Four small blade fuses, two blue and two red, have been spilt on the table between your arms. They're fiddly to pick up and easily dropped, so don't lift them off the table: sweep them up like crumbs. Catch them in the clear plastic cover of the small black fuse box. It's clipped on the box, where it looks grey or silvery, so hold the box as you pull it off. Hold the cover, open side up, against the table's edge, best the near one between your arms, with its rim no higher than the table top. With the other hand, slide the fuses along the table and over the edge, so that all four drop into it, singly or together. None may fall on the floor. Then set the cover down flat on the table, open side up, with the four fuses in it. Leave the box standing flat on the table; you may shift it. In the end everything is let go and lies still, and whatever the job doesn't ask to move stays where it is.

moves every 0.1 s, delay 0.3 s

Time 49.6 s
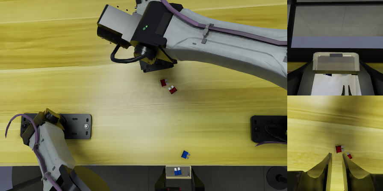C581 R495663293497597524599499515016 L508684223499589545400499500066

hold
R504500489499502500500 L496503496502499503490
R508500479499503500500 L494505491504499505490
R513500460498505500500 L501505488504499505490
R515499446498508501500 L507508486504500505490
R517500438498511501500 L507513487501501503490
R519500437497513500500 L505515489497501501490
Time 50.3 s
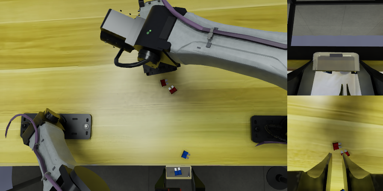C581 R499662285498597524599498515016 L509681222498587548400498499066

R521501438497515499500 L505513491495500499490
R525502438497516498500 L506511493494500498490
R526503442497516497500 L506511497494500498490
R525504446497515496500 L506511501494500498490
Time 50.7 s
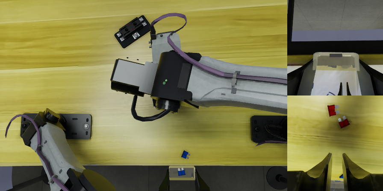C581 R503662267496597523599501511016 L510681222498586551400497500066

R519507460498514496500 L506510502494500499490
R515511469498511496500 L506510503495501500490
R512510482498509496500 L506510503497501500490
R510507488498507496500 L506510503
